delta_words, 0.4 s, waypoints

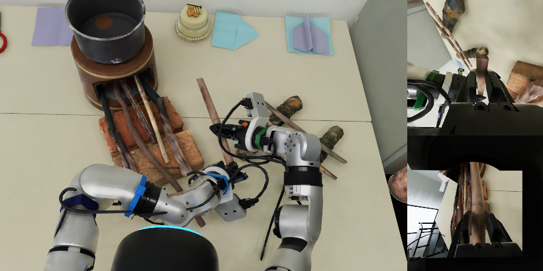R 85 719 383, -75 50 44, 65 68 35, 25. L 115 728 293, 46 66 60, -77 63 -11, 13. Camera 847, 7 89 45, 100 -7 0

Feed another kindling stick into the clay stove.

R right 0 open 12 L down 2 near 1 tipnear 1 close 12
